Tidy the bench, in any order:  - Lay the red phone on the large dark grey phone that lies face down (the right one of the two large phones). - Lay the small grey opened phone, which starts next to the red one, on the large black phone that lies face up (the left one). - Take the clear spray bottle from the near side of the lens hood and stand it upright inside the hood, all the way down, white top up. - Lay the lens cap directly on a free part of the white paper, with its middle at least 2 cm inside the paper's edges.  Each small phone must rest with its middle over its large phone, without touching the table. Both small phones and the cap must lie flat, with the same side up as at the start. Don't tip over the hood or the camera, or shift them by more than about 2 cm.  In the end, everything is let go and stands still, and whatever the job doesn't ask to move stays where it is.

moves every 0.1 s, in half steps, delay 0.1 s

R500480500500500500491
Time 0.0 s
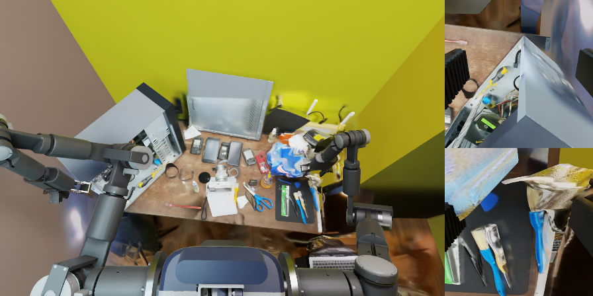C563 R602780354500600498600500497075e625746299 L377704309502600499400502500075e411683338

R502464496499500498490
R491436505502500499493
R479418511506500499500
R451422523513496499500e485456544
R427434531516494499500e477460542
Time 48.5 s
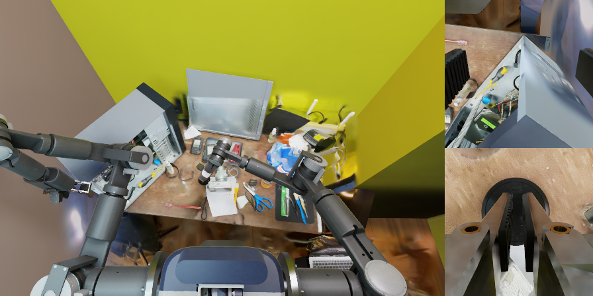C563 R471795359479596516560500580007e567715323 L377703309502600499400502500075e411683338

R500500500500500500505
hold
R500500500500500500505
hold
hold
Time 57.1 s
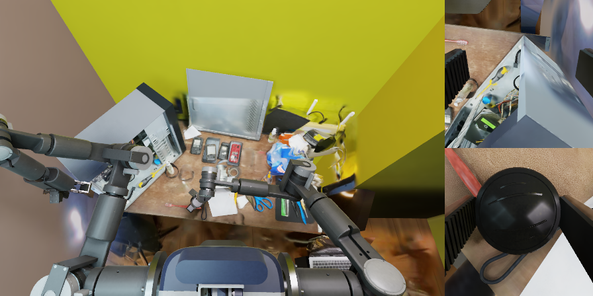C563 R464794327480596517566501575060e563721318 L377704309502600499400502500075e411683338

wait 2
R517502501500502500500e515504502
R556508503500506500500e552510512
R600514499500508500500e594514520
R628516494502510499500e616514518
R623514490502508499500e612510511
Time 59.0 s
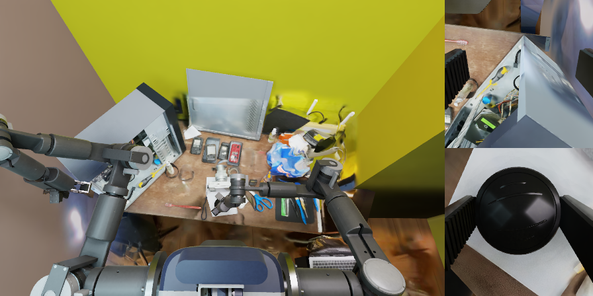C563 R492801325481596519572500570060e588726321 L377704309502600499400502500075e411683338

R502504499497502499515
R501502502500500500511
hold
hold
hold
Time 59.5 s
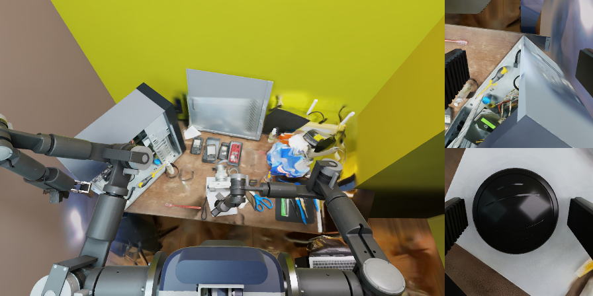C563 R493802325481596519572501569073e589726321 L377704309502600499400502500075e411683338

hold
R500484500
R500468500
R498444501e491462520
R498426501e489450523
R497422507
R497426507
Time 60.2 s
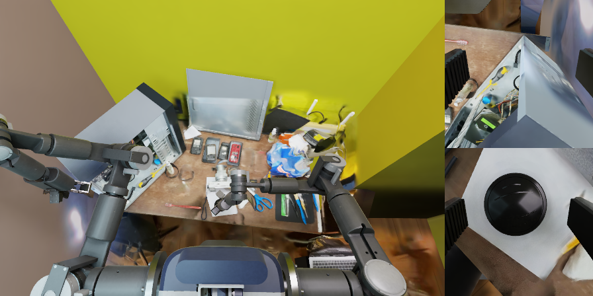C563 R494790325482597518572501569073e588719324 L377704309502600499400502500075e411683338

R498446504
R498466504
R498484501
R498494501e496486505
Re498488504
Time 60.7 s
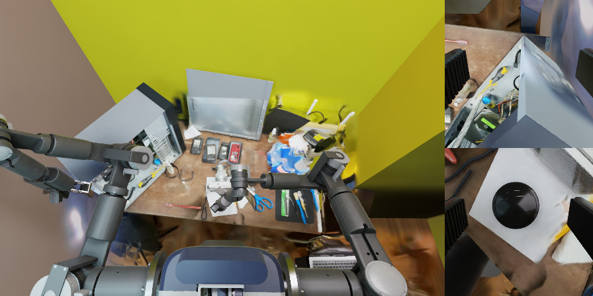C563 R493780325481596519572501569073e587714326 L377704309502600499400502500075e411683338

hold
hold
hold
hold
hold
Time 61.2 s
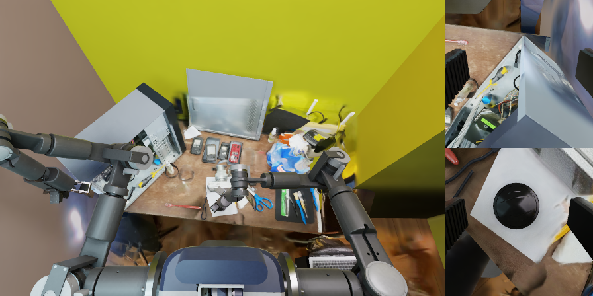C563 R493779325481596519572500570073e587712327 L377704309502600499400502500075e411683338

hold
hold
hold
hold
hold
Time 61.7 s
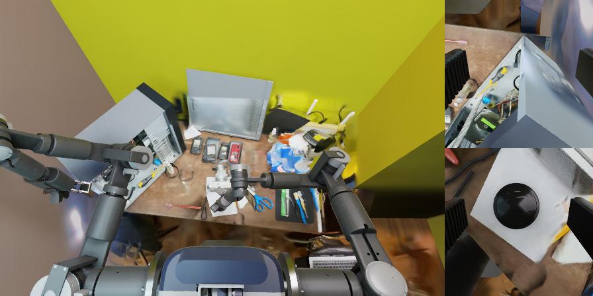C563 R493779325481596519572500570073e587712327 L377704309502600499400502500075e411683338

hold
hold
hold
hold
hold
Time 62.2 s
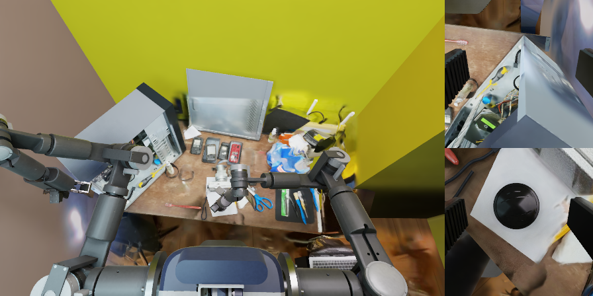C563 R493779325481596519572500570073e587712327 L377704309502600499400502500075e411683338

done
